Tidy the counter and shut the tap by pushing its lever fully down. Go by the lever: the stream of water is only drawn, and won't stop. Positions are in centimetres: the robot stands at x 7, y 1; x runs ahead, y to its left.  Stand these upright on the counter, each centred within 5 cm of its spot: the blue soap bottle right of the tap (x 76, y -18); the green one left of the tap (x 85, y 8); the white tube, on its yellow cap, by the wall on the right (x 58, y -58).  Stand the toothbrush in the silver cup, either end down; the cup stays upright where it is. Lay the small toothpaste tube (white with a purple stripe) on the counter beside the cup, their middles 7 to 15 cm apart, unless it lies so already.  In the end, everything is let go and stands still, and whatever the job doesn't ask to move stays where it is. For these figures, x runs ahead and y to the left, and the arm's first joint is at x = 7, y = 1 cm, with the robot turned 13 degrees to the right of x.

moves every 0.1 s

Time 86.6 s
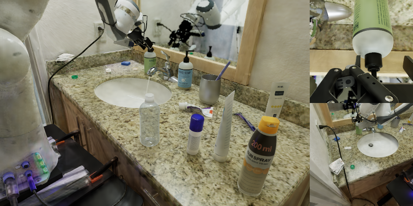C527 R490567546552573544435500576069e447473413

R500500500
R501499500
R501499499
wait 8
R495489495
R490479491
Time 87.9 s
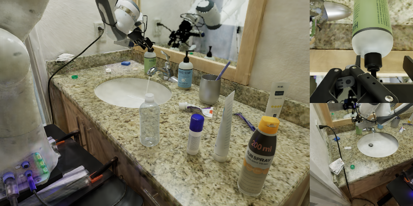C527 R490567546553572545436499576069e446473413

R484468485
R480460479
R488465468496501504491
R499472459492501506490
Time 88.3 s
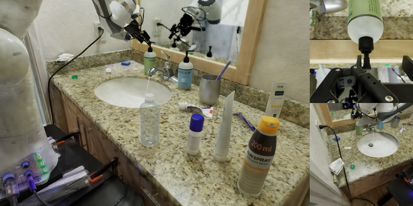C527 R487557545552572546436497577063e443468409

R515483453489500509482
R526492451488500510489
R530499452488500511480
R529503454488500512488
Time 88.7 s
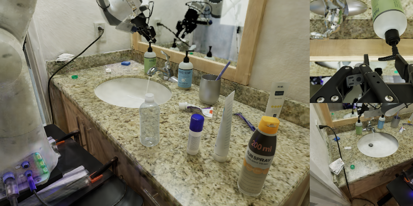C527 R496553535545580539438498578041e444464402

R527503455488500512479
R525502456487499513488
R524501457487499513478
R524499459487499513487
